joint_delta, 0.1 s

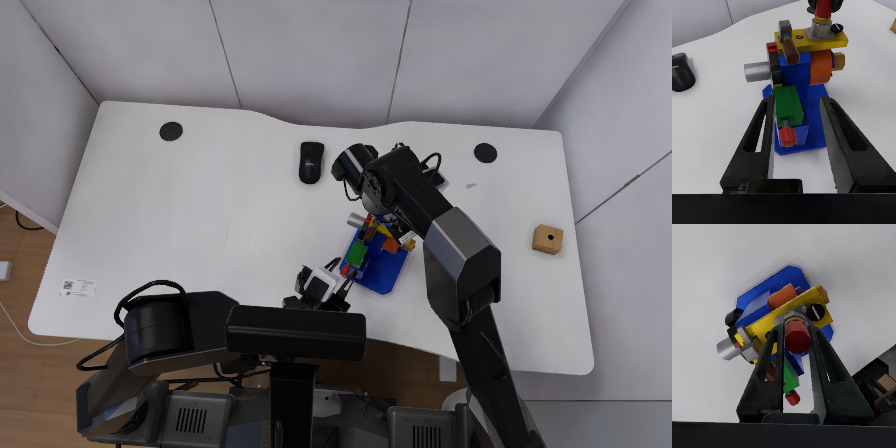R joints 39 135 -135 86 -26 91, 365 -137 183, 21 -28 -94, -79 -61 0, 17. L joints -68 123 -32 -79 37 -4, 266 -39 168, 83 -49 -27, -50 -86 0, 32. Camera 40 -35 947, 37 2 -93, 9 -100 1

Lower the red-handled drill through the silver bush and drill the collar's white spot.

R500500500500500500487 L500500500500500500499
